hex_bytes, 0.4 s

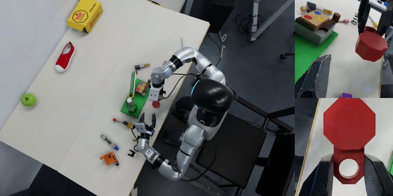R 56 1061 257, 5 87 -50, -96 17 20, 26. L 9 1049 164, 17 16 97, 90 -42 -9, 56. Camera 1159, 0 97 24, 100 0 0

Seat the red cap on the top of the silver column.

800800800800800800FFF7B18738A77DF76A9854E1
